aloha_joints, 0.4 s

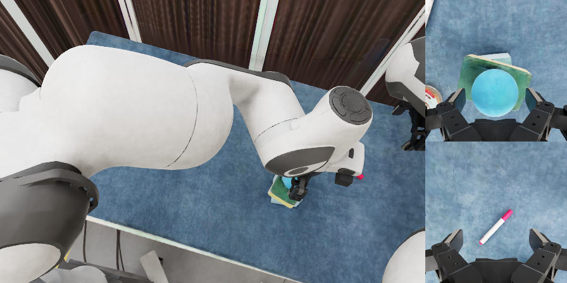R joints -12 9 -1 -118 1 127 15, 560 -377 213, -1 0 -100, -96 -28 0, 85. L joints -19 19 -28 -119 13 134 -11, 402 -173 140, 0 1 -100, -100 -1 0, 78. Camera 105 -55 860, 41 13 -90, 29 -96 0
[-0.338, 0.329, -0.483, -2.074, 0.224, 2.347, -0.191, 0.92, -0.202, 0.161, -0.024, -2.057, 0.009, 2.214, 0.267, 1.00]

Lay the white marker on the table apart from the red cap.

[-0.307, 0.197, -0.511, -2.048, 0.121, 2.211, -0.105, 0.92, -0.207, 0.157, -0.023, -2.144, 0.108, 2.313, 0.413, 0.99]
